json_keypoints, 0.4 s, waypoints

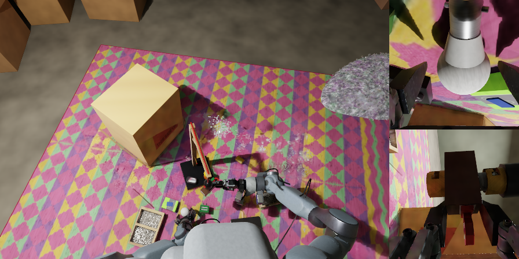R 388 -26 277, 6 100 -2, 0 2 100, 36. L 313 122 22, 60 5 -80, -40 88 -25, 77. Camera 42 43 1476, 48 0 -88, -3 -100 -2
{"right": {"points": [380.7, -145.4, 279.1, 387.9, -26.2, 248.7, 387.7, -25.1, 304.7]}, "left": {"points": [240.4, 116.6, 117.9, 293.6, 165.1, 10.3, 332.1, 79.1, 34.6]}}

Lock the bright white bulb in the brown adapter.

{"right": {"points": [381.0, -145.5, 279.3, 388.1, -25.9, 266.7, 388.0, -25.5, 286.7]}, "left": {"points": [243.9, 117.8, 113.3, 297.8, 164.8, 6.1, 335.1, 82.2, 29.6]}}
